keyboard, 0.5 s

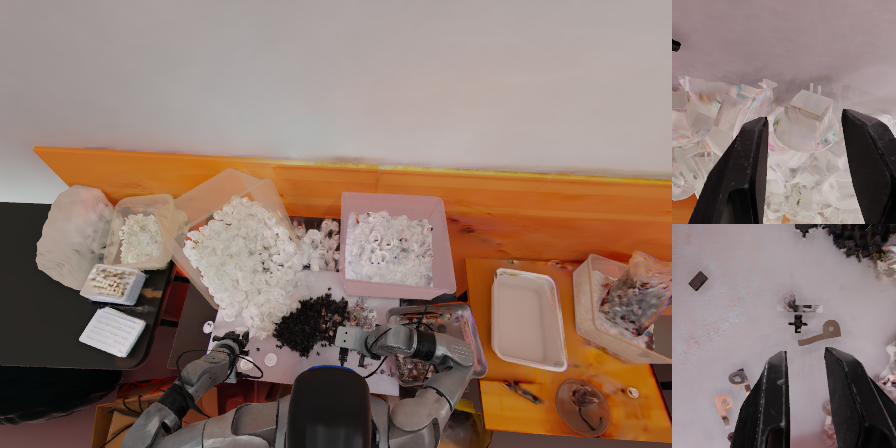R 87 969 119, -23 97 3, 20 2 98, 16. L -236 981 158, 7 83 56, -99 1 11, 32. Camera 1004, 2 89 45, 100 -2 0

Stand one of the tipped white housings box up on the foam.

R> x1 L> f2 w1 x26
